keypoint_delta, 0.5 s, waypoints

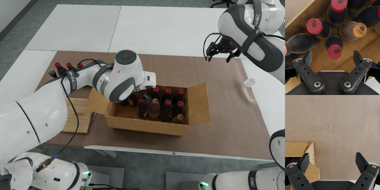R 383 539 532, 1 100 0, 99 -1 -11, 88. L -15 658 386, 12 98 13, 69 2 -72, 88. Camera 871, -1 85 52, 100 1 0

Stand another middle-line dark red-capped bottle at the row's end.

L502516498505498494495502498
